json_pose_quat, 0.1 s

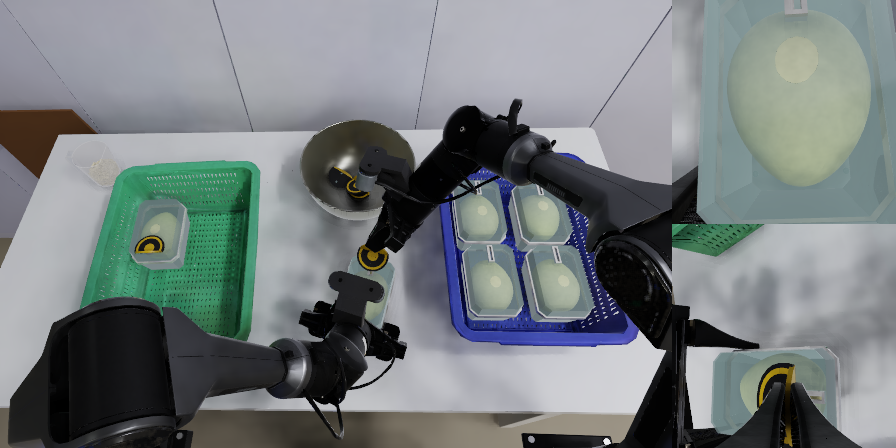R 306 -26 140, -25 54 -80, 87 -24 -43, 3. L 212 -1 39, 51 -12 -85, -30 -95 -4, 81. Camera 1 5 728, 50 4 -87, 2 -100 -4
{"right": {"position": [0.306, -0.026, 0.140], "rotation": [0.309, -0.786, -0.533, -0.051], "gripper": 0.003}, "left": {"position": [0.212, -0.001, 0.039], "rotation": [0.021, 0.950, -0.155, 0.272], "gripper": 0.081}}

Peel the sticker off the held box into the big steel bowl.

{"right": {"position": [0.314, -0.025, 0.142], "rotation": [0.297, -0.796, -0.524, -0.059], "gripper": 0.000}, "left": {"position": [0.211, 0.001, 0.036], "rotation": [0.020, 0.951, -0.154, 0.267], "gripper": 0.100}}
